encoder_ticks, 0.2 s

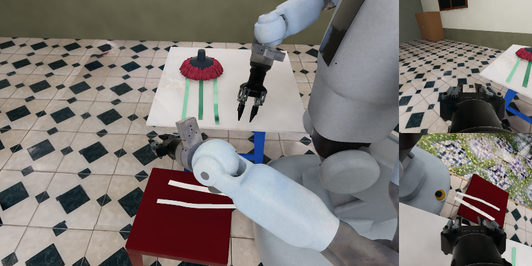R joints -80 24 20 137 -15 -19 -55, 253 -138 62, 19 45 -87, 91 25 33, 43. L joints 48 -58 -5 -107 -19 35 24, 532 24 110, 60 -66 -46, -76 -65 -6, 33. Camera 367 585 692, 4 -71 -70, -100 -6 0
1133,2319,2278,3607,1877,1832,1420,43,2597,1385,1990,834,1827,2445,2317,33

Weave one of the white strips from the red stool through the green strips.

1443,2463,1966,3598,1665,1822,1201,42,2546,1402,2053,839,1827,2462,2361,31
